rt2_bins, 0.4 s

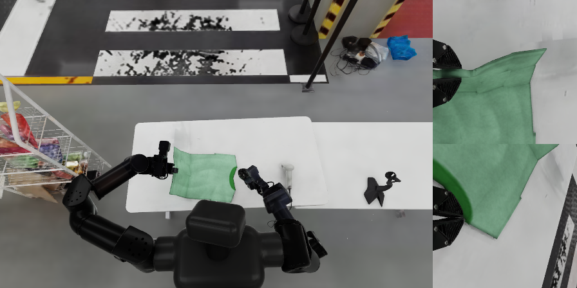R 425 -150 47, 64 42 -65, 56 -83 0, 0. L 406 232 181, 19 -13 -97, -15 -98 10, 12. Camera 7 -4 1405, 41 0 -91, -4 -100 -1

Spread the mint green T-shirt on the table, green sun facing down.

0 128 128 128 128 128 128 255 127 132 121 126 127 128 255
